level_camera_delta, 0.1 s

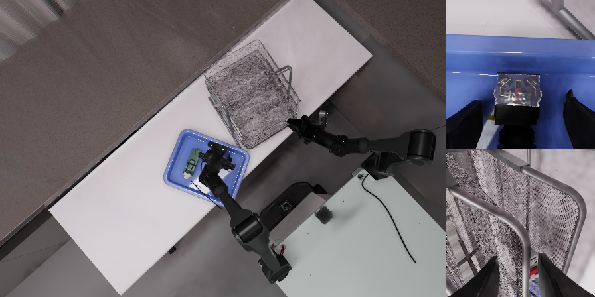R 280 1177 277, -70 50 51, 28 85 -45, 31. L -11 1263 156, 18 88 44, 94 -2 -34, 67. Camera 1288, 0 99 14, 100 0 0

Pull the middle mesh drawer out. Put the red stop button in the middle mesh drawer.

R500499505501502502469 L507500511504498496495
